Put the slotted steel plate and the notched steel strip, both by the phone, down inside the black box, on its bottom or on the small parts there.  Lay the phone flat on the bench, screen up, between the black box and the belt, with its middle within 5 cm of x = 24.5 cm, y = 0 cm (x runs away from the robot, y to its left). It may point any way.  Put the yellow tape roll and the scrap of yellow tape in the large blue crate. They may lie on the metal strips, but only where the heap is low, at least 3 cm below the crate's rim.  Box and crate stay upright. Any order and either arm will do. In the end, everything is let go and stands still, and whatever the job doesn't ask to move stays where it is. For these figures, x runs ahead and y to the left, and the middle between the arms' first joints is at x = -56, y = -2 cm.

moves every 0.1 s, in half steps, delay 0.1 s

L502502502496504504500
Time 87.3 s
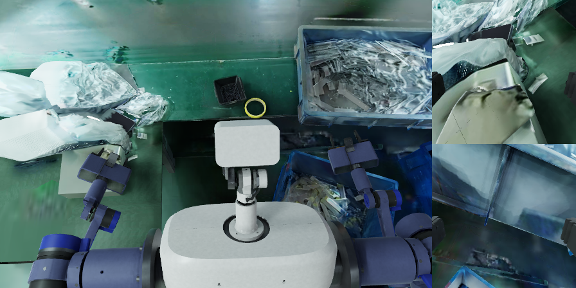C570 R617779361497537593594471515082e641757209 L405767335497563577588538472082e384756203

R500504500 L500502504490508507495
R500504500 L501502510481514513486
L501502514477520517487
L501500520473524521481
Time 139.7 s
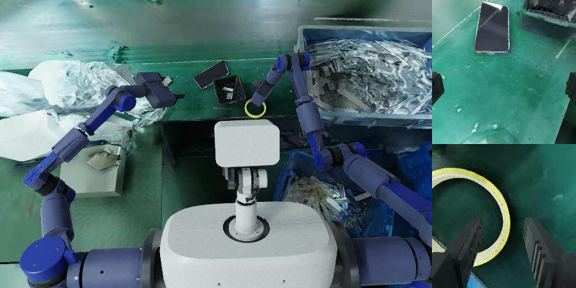C570 R542795408488599509557499582029e583729321 L457773408562565545559501419084e368727300

R504522500
R502520500
R502518500
R502516500
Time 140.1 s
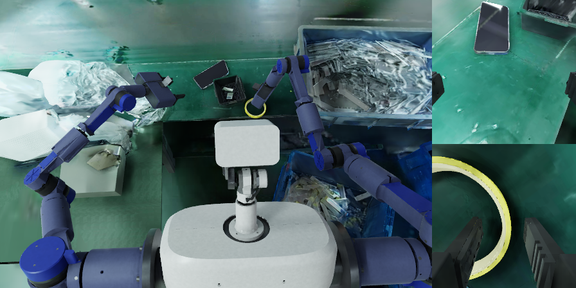C570 R543799408488599508557500582029e584729321 L457773408562565545559501419084e368727300

R500508500500500500471
R500502500500500500471
R500500500500500500485
R500500500500500500494
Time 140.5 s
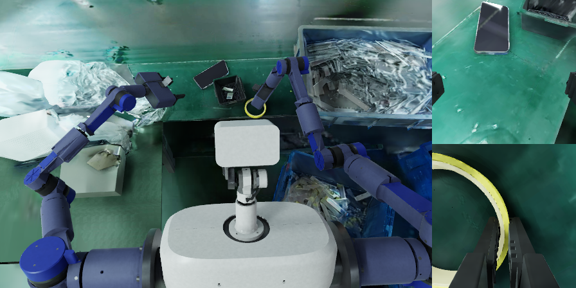C570 R543801408488599508557500582006e584729321 L457773408562565545559501419084e368727300

R500500500500500500494
R500500500500500500494
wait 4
R502486498
R504472498
R506450498
R504430496
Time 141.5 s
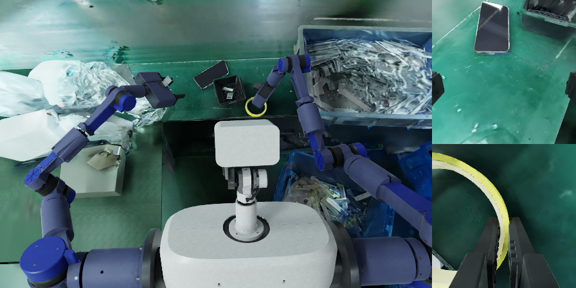C570 R544797408488599508557501582006e584729321 L457773408562565545559501419084e368727300

R500408494
R496390494
R506386498
R520386499
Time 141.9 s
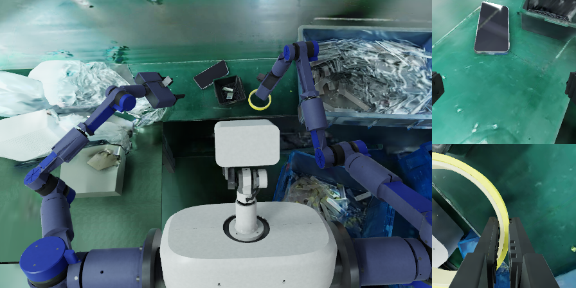C570 R545776407488599507557501582006e585727323 L457773408562565545559501419084e368727300

R558414505
R590442511
R609470516
R617490518
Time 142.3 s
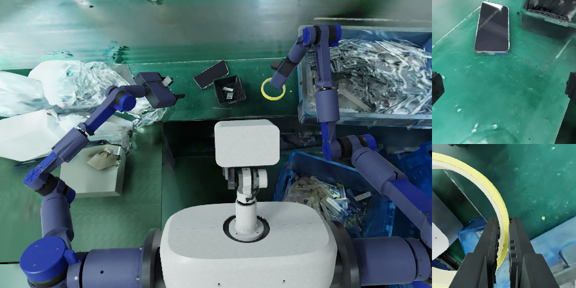C570 R558759408488599508556500583006e591724327 L457773408562565545559501419084e368727300

R619498518500502498494
R619498518
R619498518
R619498518
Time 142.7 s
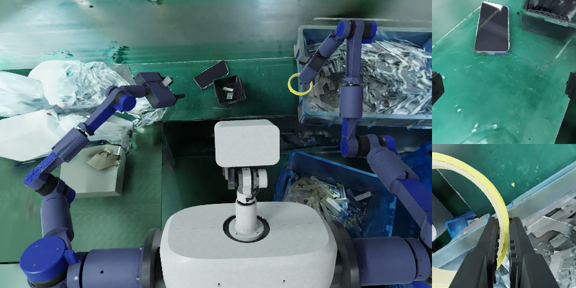C570 R584758412489599508556499583006e605725329 L457773408562565545559501419084e368727300

R619498518
R619498518
R615516518
R611532518
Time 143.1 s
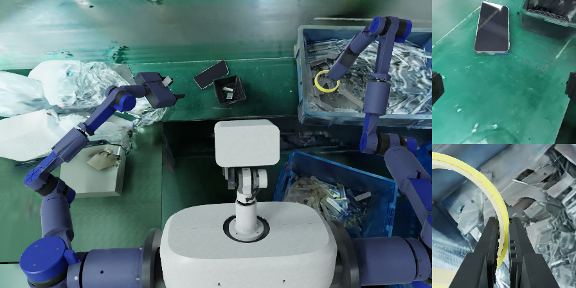C570 R609759416489599508556500583006e619723331 L457773408562565545559501419084e368727300

R581566514
R555596513
R530610508
R512612505
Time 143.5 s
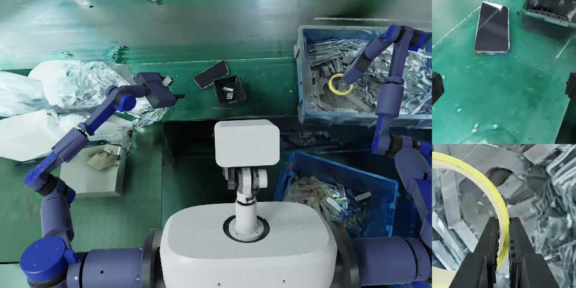C570 R625774420489599509557499582006e627724330 L457773408562565545559501419084e368727300

R506598502
R504580502
R502558500
R500538500
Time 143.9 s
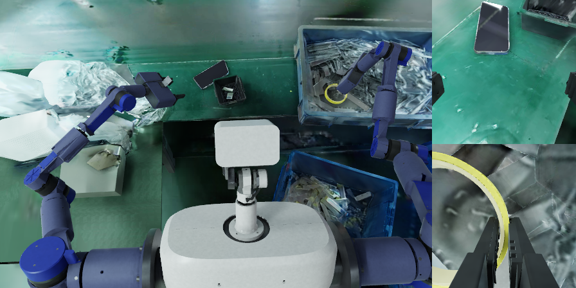C570 R627794421489599508557499582006e627727328 L457773408562565545559501419084e368727300

R500520500
R500504500
R500500500500502500516
R500500498500502500516
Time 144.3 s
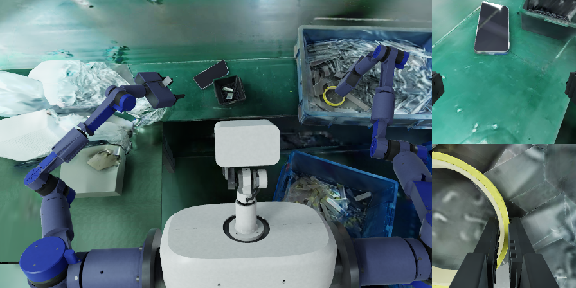C570 R627797421489599508557499582009e627727328 L457773408562565545559501419084e368727300

R500500498500500500509
hold
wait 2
R498484500
R498468500
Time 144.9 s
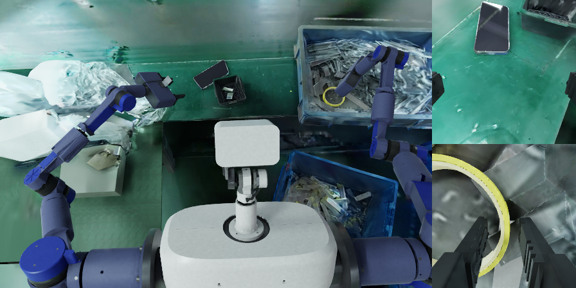C570 R627797421489599508558499582021e627727328 L457773408562565545559501419084e368727300

R496442498
R494422498
R492402498
R492386498
